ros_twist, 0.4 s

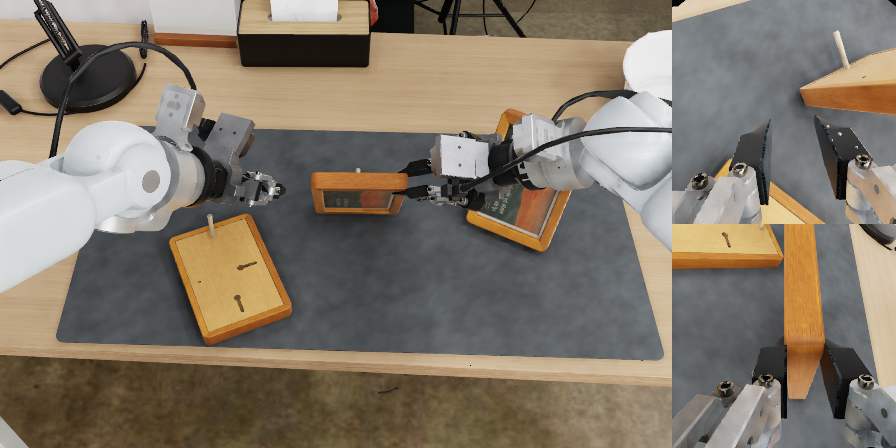R 681 -48 140, 30 75 -60, 89 0 45, 21. L 706 119 98, 54 -42 -73, -44 -88 18, 30. Camera 78 17 841, 61 2 -79, 3 -100 0

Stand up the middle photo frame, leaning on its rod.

right_twist: {linear: {x: 0.040, y: 0.001, z: 0.012}, angular: {x: 0.01, y: 0.30, z: 0.00}}
right_gripper: {position: 0.014}
left_twist: {linear: {x: 0.000, y: 0.000, z: -0.001}, angular: {x: 0.00, y: 0.00, z: 0.00}}
left_gripper: {position: 0.030}
